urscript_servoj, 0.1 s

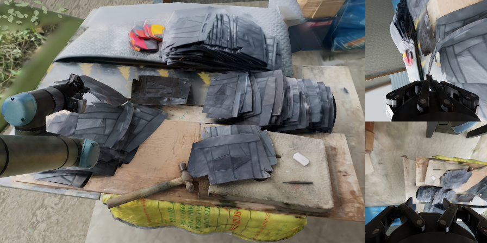R joints 45 -128 111 -95 -70 -40, 371 -442 412, 47 0 -88, 1 100 1, 88. L joints 78 -66 121 -201 -90 -81, 687 368 163, 80 -18 -57, -52 27 -81, 3. Camera -1 6 854, 62 2 -78, 1 -100 -2
servoj([0.7777, -2.2263, 1.9436, -1.6580, -1.2297, -0.7029]) # right
rq_move(0) # right
servoj([1.3542, -1.1485, 2.1064, -3.5056, -1.5783, -1.4128]) # left
rq_move(246) # left

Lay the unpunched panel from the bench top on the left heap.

servoj([1.2148, -1.2766, 2.3240, -3.6096, -1.4278, -1.4894]) # left
rq_move(255) # left
